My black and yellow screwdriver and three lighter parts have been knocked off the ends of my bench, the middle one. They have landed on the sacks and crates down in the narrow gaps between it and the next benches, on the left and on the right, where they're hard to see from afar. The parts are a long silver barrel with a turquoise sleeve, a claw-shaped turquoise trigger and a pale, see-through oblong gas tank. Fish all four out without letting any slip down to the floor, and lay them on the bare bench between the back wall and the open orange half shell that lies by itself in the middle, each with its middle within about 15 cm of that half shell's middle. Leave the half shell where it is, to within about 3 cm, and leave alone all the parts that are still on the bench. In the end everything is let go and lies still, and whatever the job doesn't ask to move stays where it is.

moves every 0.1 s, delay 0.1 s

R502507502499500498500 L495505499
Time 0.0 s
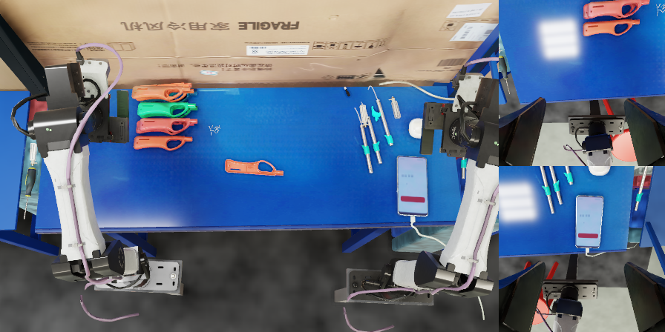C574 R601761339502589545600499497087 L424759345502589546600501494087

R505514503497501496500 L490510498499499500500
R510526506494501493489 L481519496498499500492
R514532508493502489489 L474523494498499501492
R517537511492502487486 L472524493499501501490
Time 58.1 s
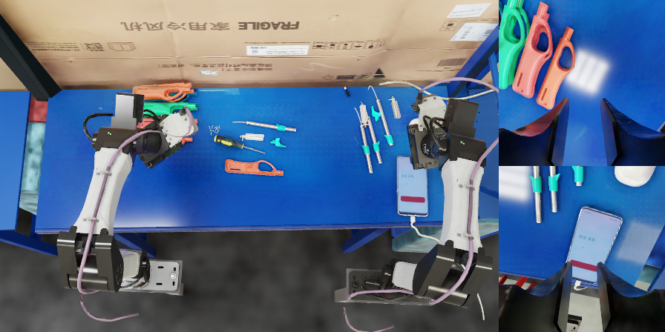C574 R599801344491592539598500522027 L450804349543586528544508410035

L497496480496500501500
L497496480496500501500
L497495480497500500500
L497495480497501500500
L498495480497501500500
L498496480496501500500
L498495480496500500500
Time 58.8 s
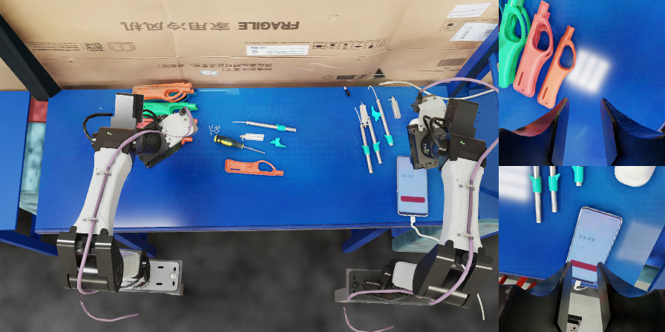C574 R599801344491592539598500522027 L449804349542586529543509410035

L498495480496500500500
L498495481497500500500
L498495481497500500500
L498495481497500500500
L498496480496500500500
L498496480496500500500
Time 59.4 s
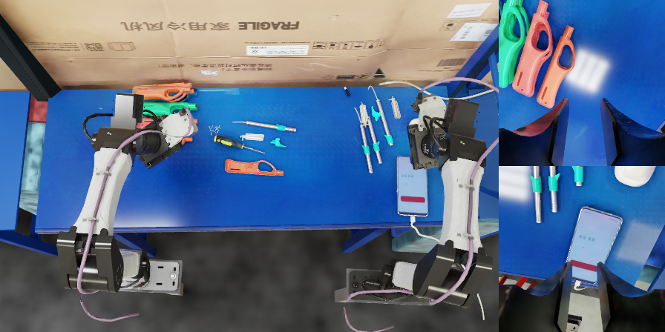C574 R599801344491592539598500522027 L449804348542586528543508410035

L498496482497500500500
L499498484496500500500
L499499485496500500500
L499499486497500500500
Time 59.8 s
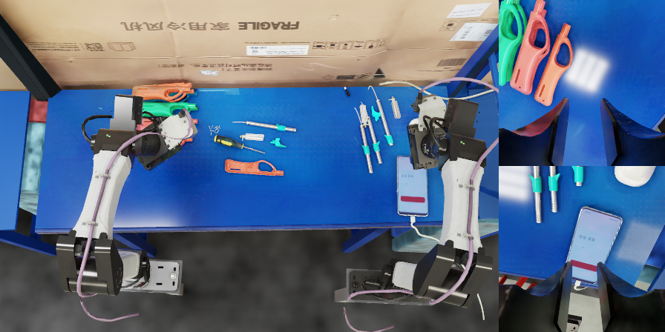C574 R599801344491592539598500522027 L449804347542586528543508410035

L499498486497500500500
L499498486497500500500
L499498486496500500500
L498498486497500500500
L499498486497500500500
L499498487497500500500
L499498486497500500500
L499498486497500500500
L499498486497500500500
L499498486497500500500
L499498486497500500500
L499498488497500500500
L499500492
L499501495
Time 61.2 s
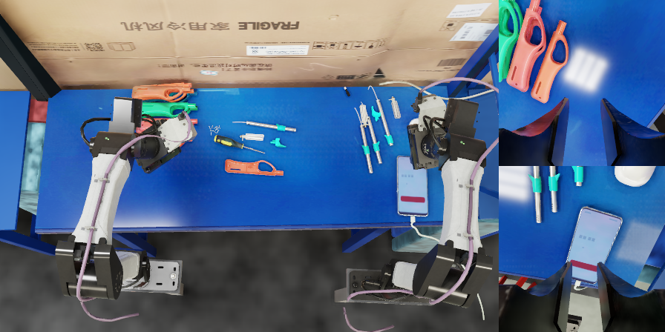C574 R599801344491592539598500522027 L449803345542587527543507410035

L499501497
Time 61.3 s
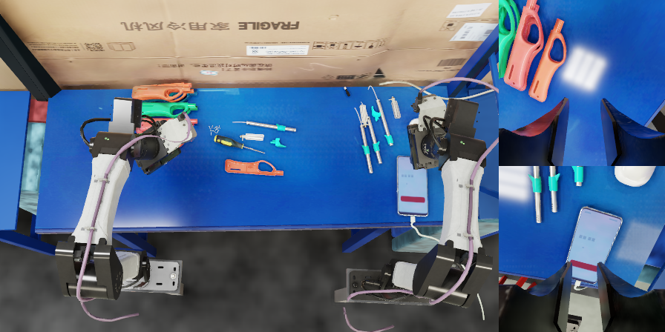C574 R599801344491592539598500522027 L449803344542587527544507410035

done
